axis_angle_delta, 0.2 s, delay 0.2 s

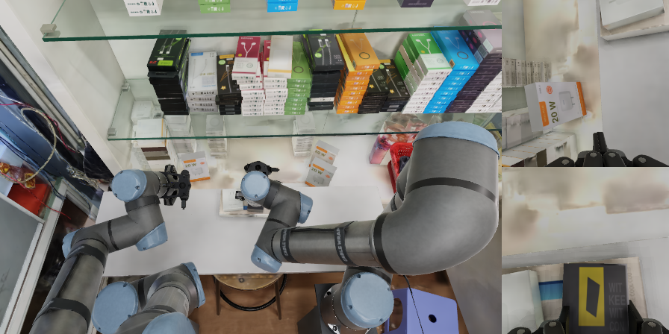R 364 -53 173, 33 -4 -94, -12 -99 0, 51. L 381 210 263, 48 -14 -87, -87 5 -49, 0. Camera -114 -28 1127, 54 -1 -84, -3 -100 -1

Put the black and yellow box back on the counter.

right position: 0.0 -0.2 1.4; gripper: 0.6
left rotation: -0.11 0.96 0.25 0.1
